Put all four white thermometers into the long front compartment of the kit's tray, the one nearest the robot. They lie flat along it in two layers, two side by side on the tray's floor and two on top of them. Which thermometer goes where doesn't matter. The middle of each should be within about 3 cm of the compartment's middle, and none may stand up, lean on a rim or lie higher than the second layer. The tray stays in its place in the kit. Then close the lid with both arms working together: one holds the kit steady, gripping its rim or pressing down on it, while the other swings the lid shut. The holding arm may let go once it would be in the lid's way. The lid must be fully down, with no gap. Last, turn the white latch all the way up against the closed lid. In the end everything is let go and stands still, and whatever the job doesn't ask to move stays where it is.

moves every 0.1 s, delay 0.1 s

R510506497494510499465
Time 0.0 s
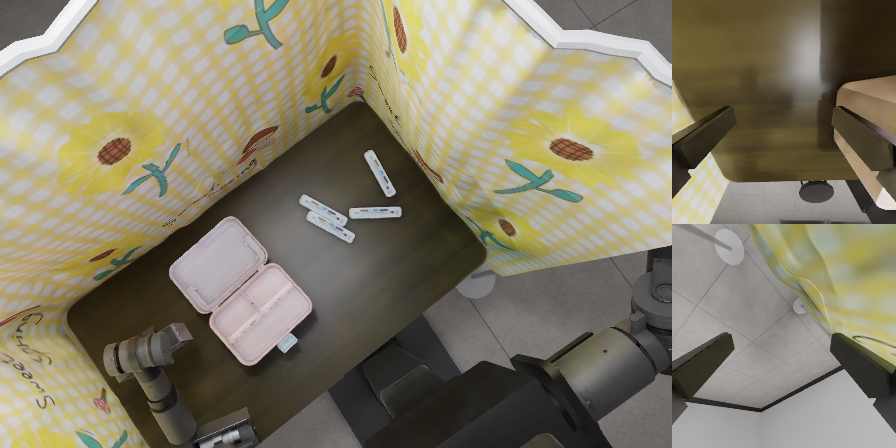C580 R596808324487596524402484512080e677769302 L404807225500600499583500557080e431783174

R518511495489521498465
R528516492483529497483 L501500498
R534519488479533497500
R540521485477533499500
R543522483477533500500
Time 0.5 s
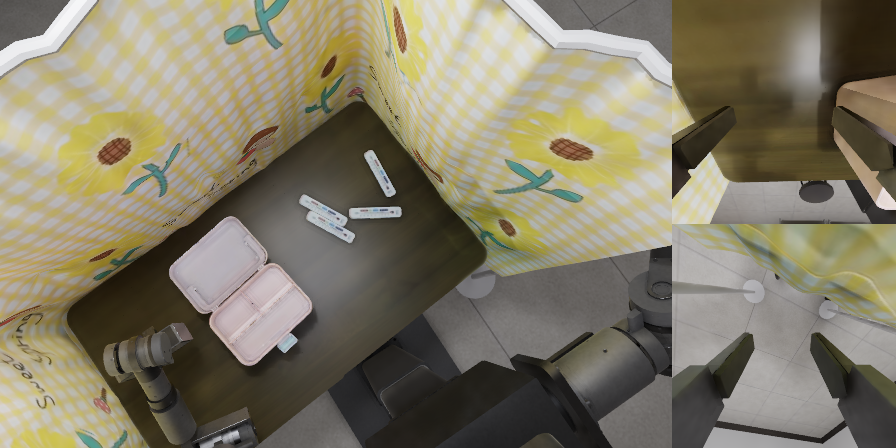C580 R611817318496600494421501562046e683769295 L404807225500600499583500557080e431783174

R549523481477530501500
R551523479477526503500
R555522477478523504500
R556521475480520506500
R556520472481517508500
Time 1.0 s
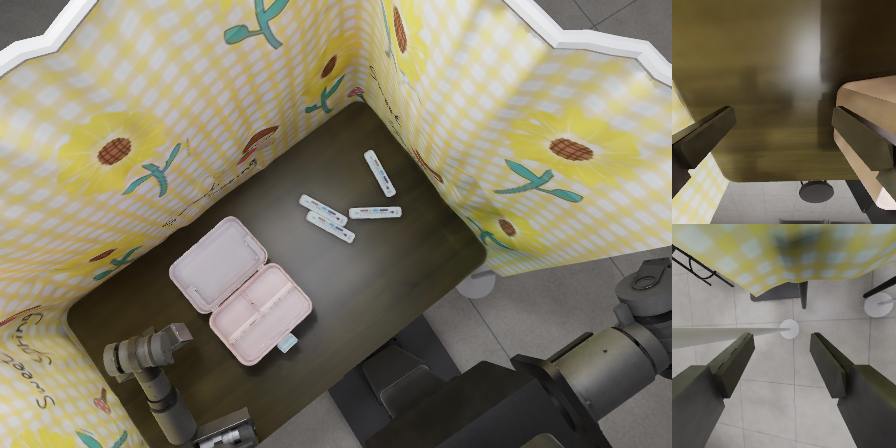C580 R635828306478589460455527585046e703763278 L404807225500600499583500557080e431783174

R557519470482514510500
R552518464484515511500
R546516459485517510500
R531512450488517508500
R517508445491518507500
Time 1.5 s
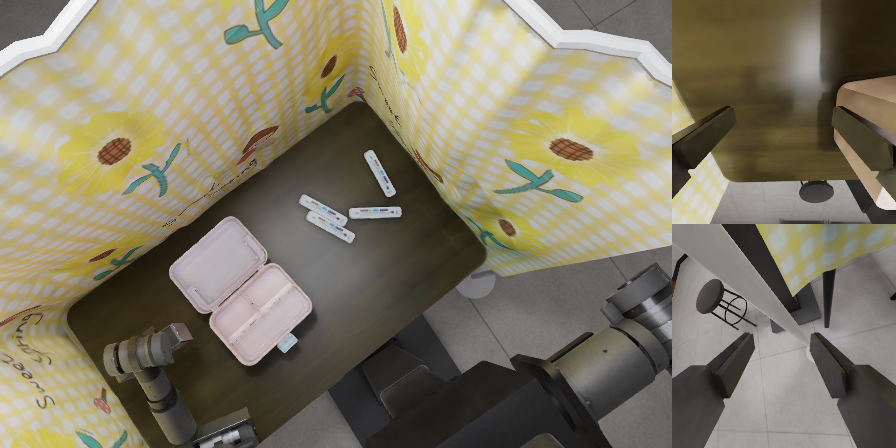C580 R658835288448569450472542586046e719750257 L404807225500600499583500557080e431783174

R501502441495517504500
R489499441498517501500
R478493440501516499500
R470491443502516497500
R462489446504514496500
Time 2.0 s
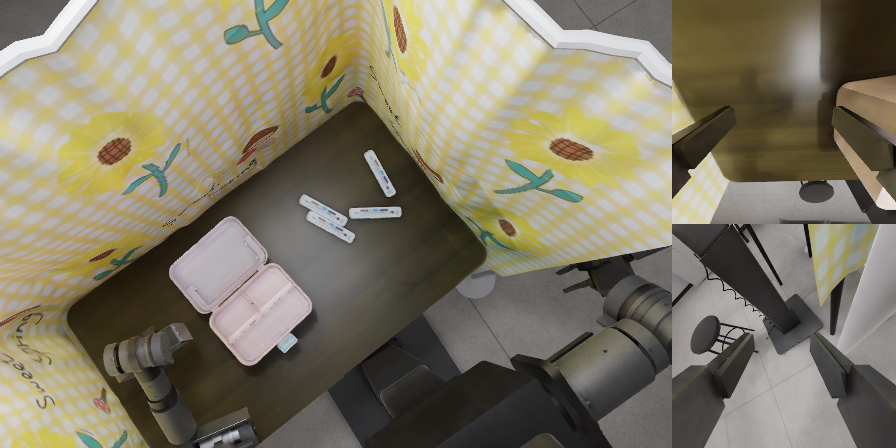C580 R649834261433567468498541591046e724737227 L404807225500600499583500557080e431783174

R457488451505514496500
R449487459506513498500e480486433
R443488465507513499500e474494436
R437490479509512500500
R435491486509509501500
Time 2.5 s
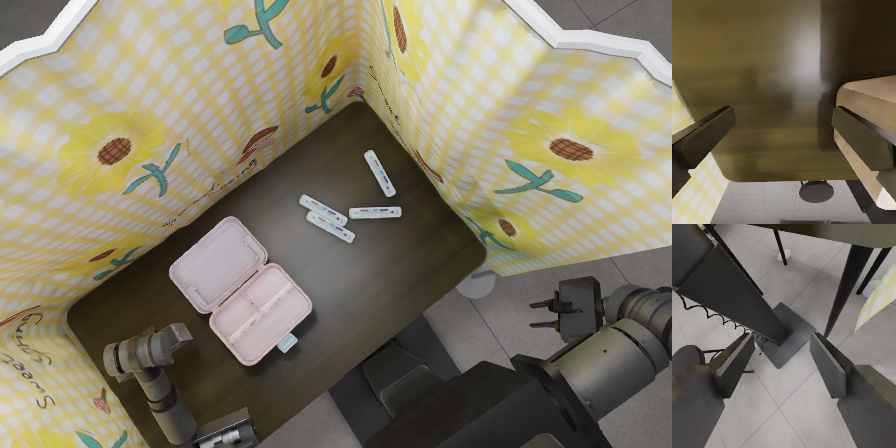C580 R627830243433574491520530593046e717730198 L404807225500600499583500557080e431783174

R433492498509507503500
R432494507509506504500
R431495517510504504500
R431495523510503505500
R432496530510502505500
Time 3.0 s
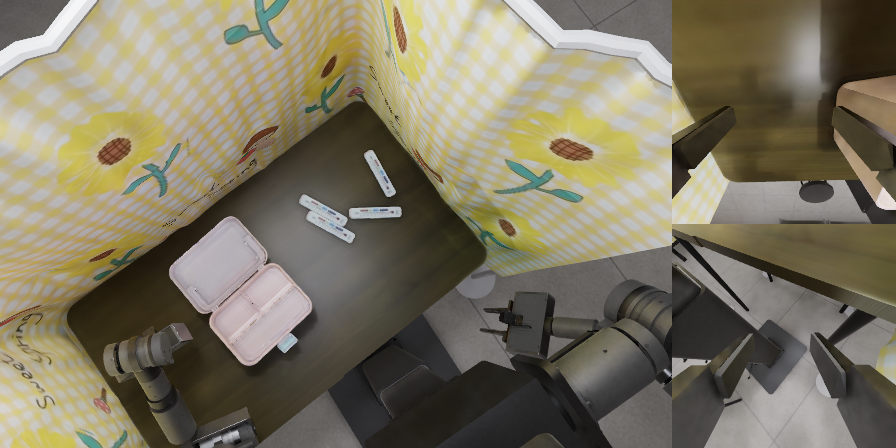C580 R594829243431572508529516594046e698746182 L404807225500600499583500557080e431783174

R433496533510501505500
R433493537510501503500
R435491536509501501500e425550502
R437486538508501499500
R440483538506501497500
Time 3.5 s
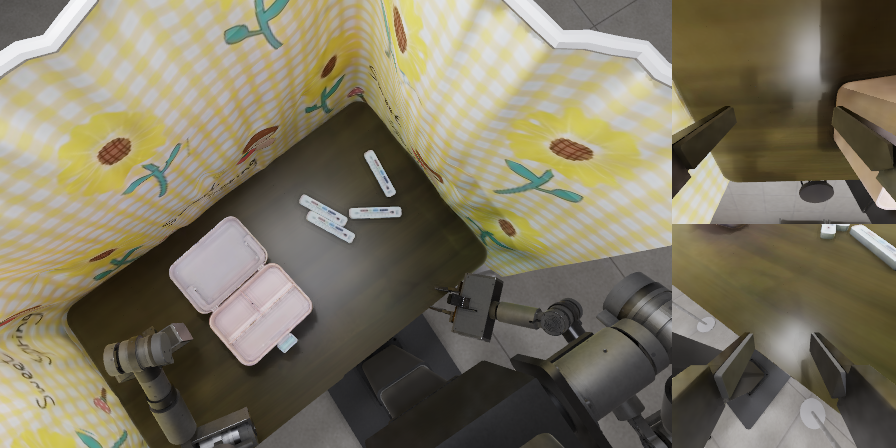C580 R563829257431570519528502596046e666772181 L404807225500600499583500557080e431783174

R442477541506501495500
R444475541506501493500
R448470541505501491500e423532552
R451467540503501489500e426529566
R460468539504500488500
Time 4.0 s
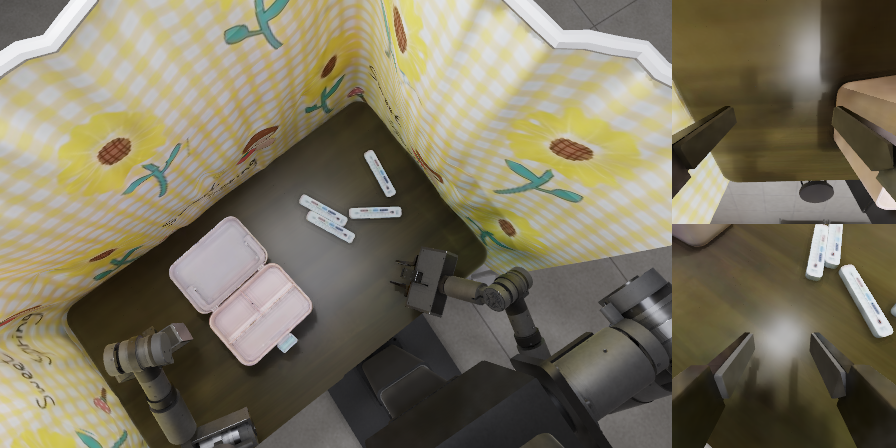C580 R539822274445580524528491596046e626788196 L404807225500600499583500557080e431783174

R465468533503500490500
R474473524502500492500e456505556
R480477519501500494500e472506557
R490487516503500496500
R494493509
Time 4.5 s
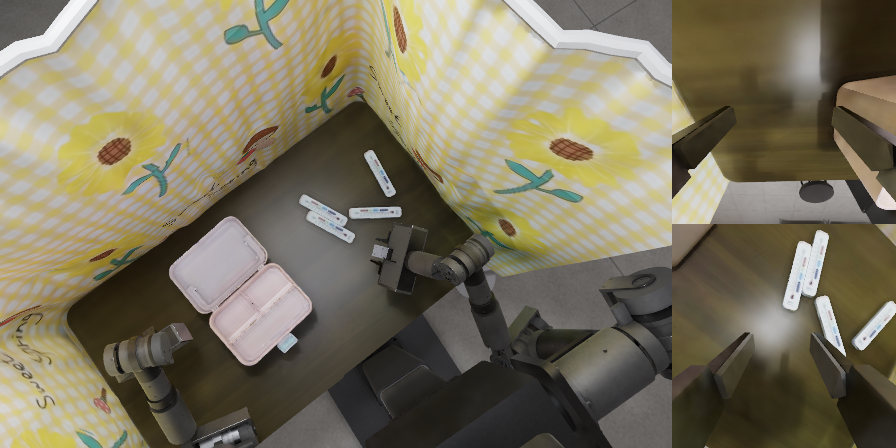C580 R526811286460588525525484595046e601793221 L404807225500600499583500557080e431783174

R499497503
R500498502
R499498502
R499498502
R500499502
R500499501
hold
R486501511498504504500e493498506
R459503533493512512500e481494518
R440502547489517518500e473490527
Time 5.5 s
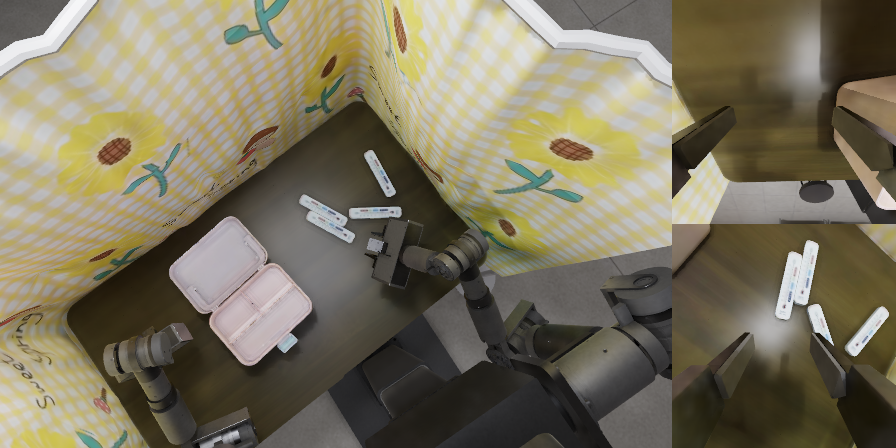C580 R521811291457586526532487594046e599792225 L404807225500600499583500557080e431783174

R450499538491513515500e477490522
R478499517496505506500e489495510
R495499503
hold
hold
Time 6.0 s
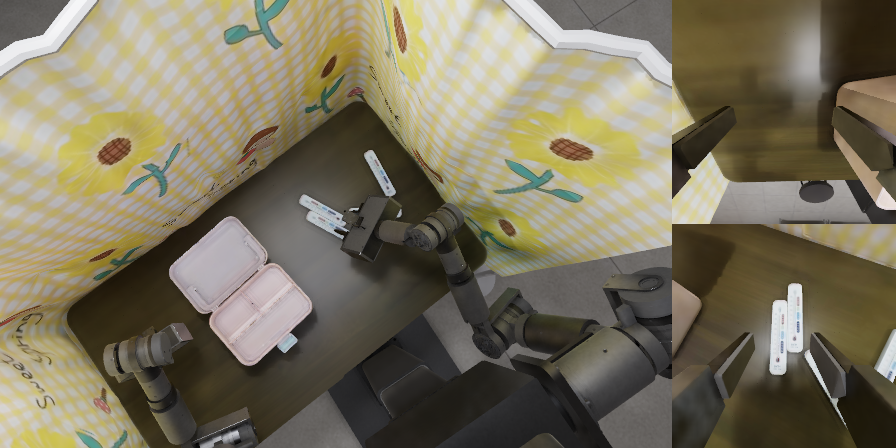C580 R505811303447581525546502589045e591789231 L404807225500600499583500557080e431783174

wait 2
R502525498499501497500e503501492
R508573489497501490500e507501478
R512586481496500487500e507500475
R508547484496500493500e504500486
R502511493
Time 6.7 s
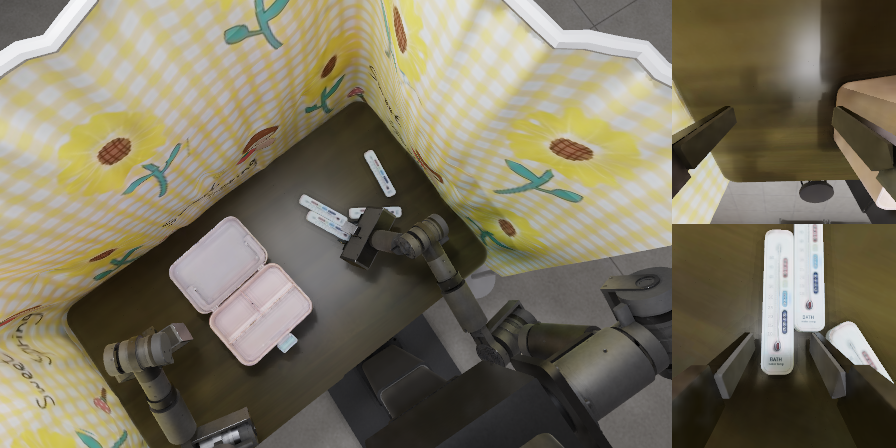C580 R509836298458588522547500588045e593789226 L404807225500600499583500557080e431783174

hold
hold
hold
R500500500500500500477
R500500500500500500477
R500500500500500500491
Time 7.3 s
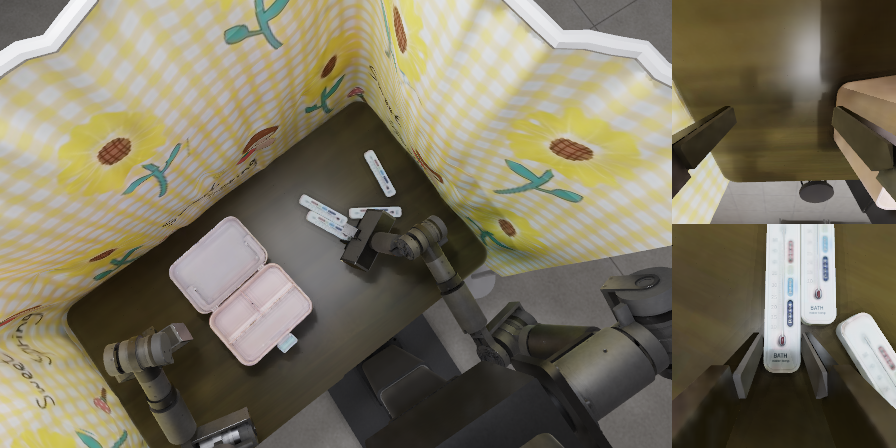C580 R509836298458588522547500588029e593789224 L404807225500600499583500557080e431783174

R500500500500500500494
R500500500500500500494
R500500500500500500494
R497483494504498501504
R494467487508496502500
R487453478510489502500e509507505
R482445472511483501500e507509519
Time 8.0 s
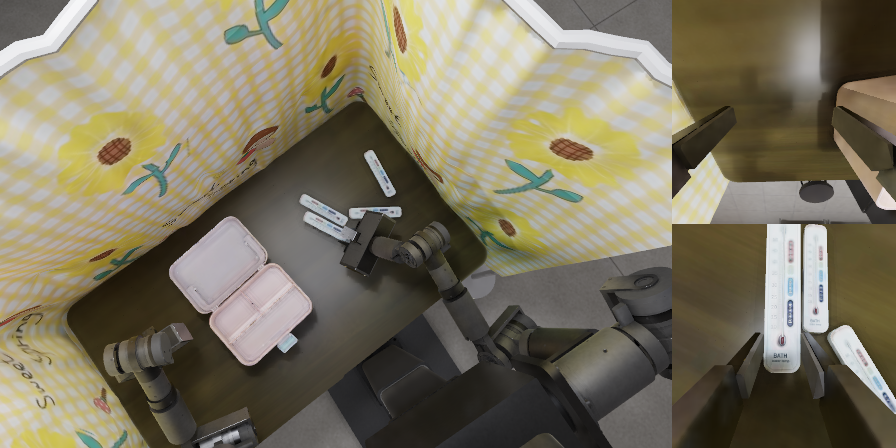C580 R505824292454585525540494591029e593789224 L404807225500600499583500557080e431783174

R479444475513479500500
R474445471512476500500
R469456465510472498500e484496539
R464465459508469497500e479493548
R465478461508467494500
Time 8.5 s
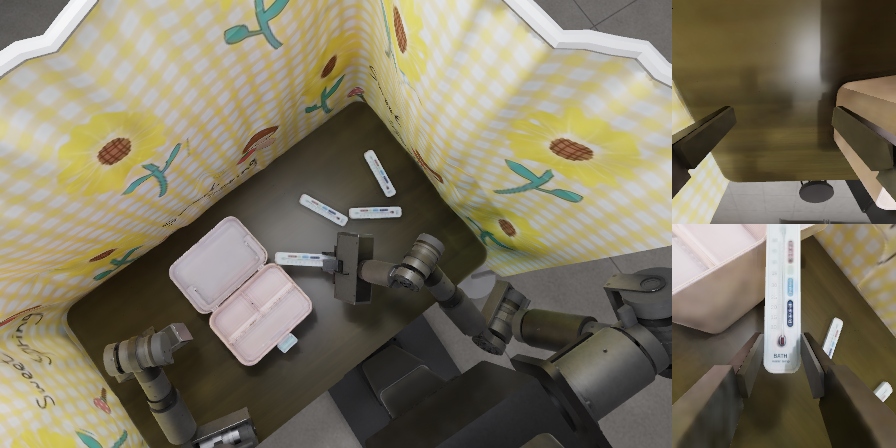C580 R493801275446582518499478598029e589789235 L404807225500600499583500557080e431783174

R463484456507467493500
R462490453505468493500e467475533
R463495453504468493500e468470546
R472498468505475494500
R480499478504483495500
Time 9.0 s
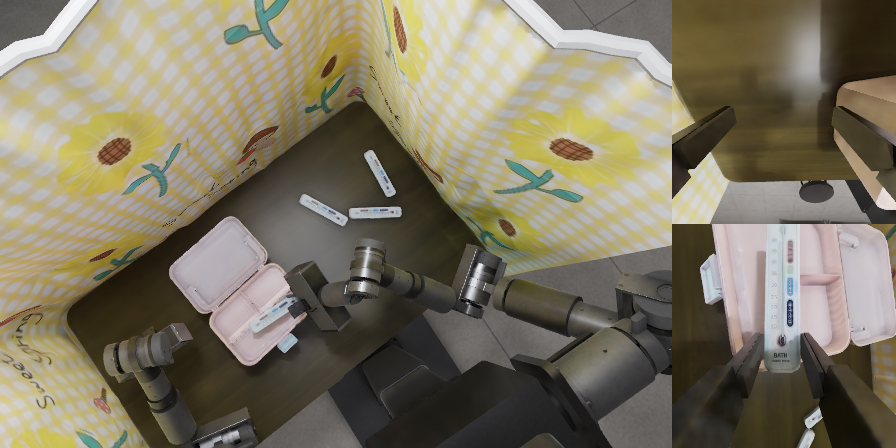C580 R476797252453588494442474577029e575779253 L404807225500600499583500557080e431783174

R489499488502491497500e488483523
R496499501502498499500e496492513
R500499502
hold
hold
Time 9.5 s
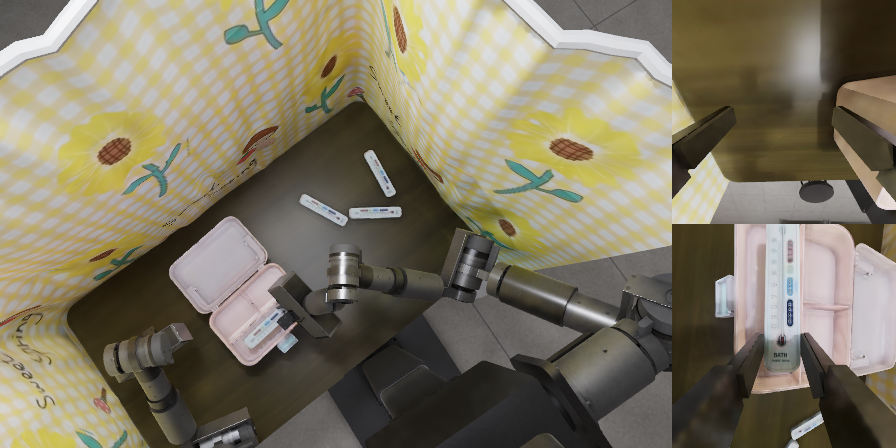C580 R472797247457590491433474569029e570773261 L404807225500600499583500557080e431783174

hold
R496509502501500500500e501502499
R491524505505500500500e503505497
R492527506506500500500e504506496
R497515502e502503497
R500504499
hold
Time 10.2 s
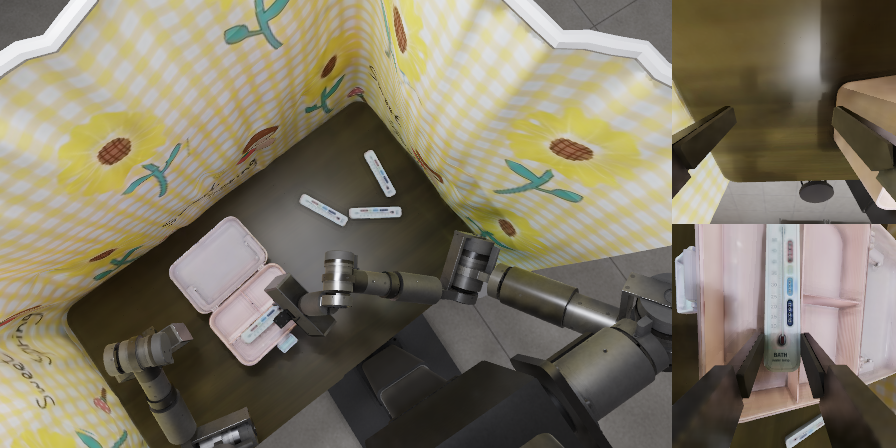C580 R468804249456590497433470568029e571774260 L404807225500600499583500557080e431783174

hold
hold
R500500500500500500516
R500500500500500500516
R500500500500500500506
hold
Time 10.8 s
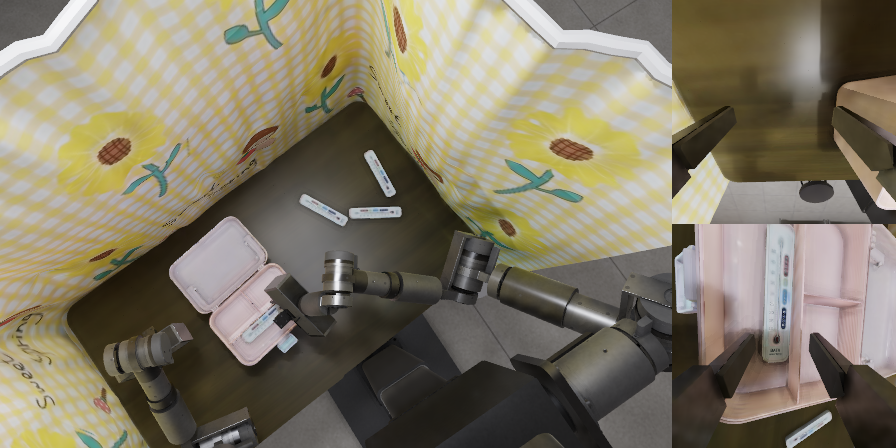C580 R469804249456590497433470568044e571774260 L404807225500600499583500557080e431783174

hold
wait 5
R504493501e500500499
R512479503e500500498
R514476504e500500498
R506487502e500500499
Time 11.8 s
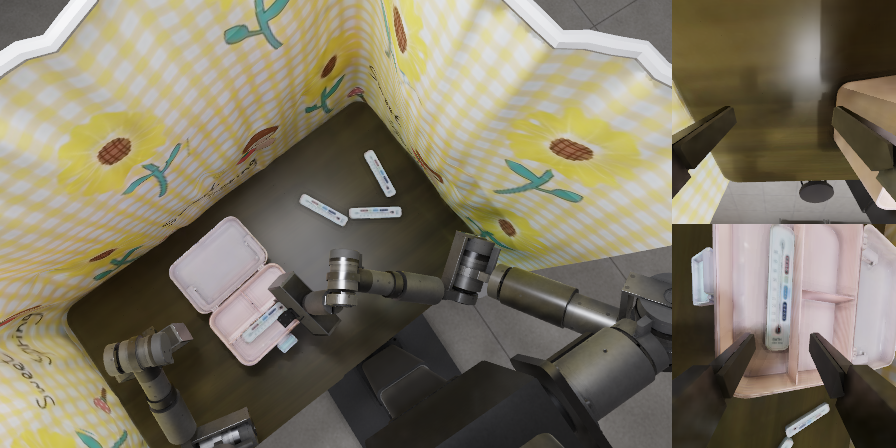C580 R472800250457590497433470568044e571774260 L404807225500600499583500557080e431783174

R501497501
hold
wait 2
R498498507499504501500e500500499
R492493525496514503500e500501497
R488489549492527506500e501502494
